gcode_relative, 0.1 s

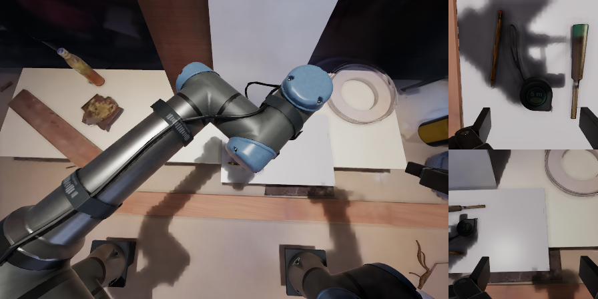R 372 -464 416, 46 0 -89, -2 -100 -1, 87. L 484 -202 190, 0 0 -100, 100 6 0, 87. Camera 327 -76 724, 22 2 -98, 3 -100 -2

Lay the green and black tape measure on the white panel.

M2
